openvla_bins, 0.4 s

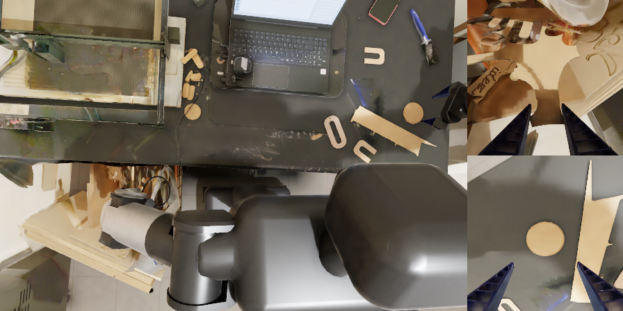R 674 -158 974, -9 0 100, -44 90 -4, 91. L -476 199 1169, -46 13 88, -6 98 -18, 45. Camera 992, 9 -1 -100

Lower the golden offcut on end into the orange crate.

128 128 128 128 128 128 226 158 133 145 120 106 131 0
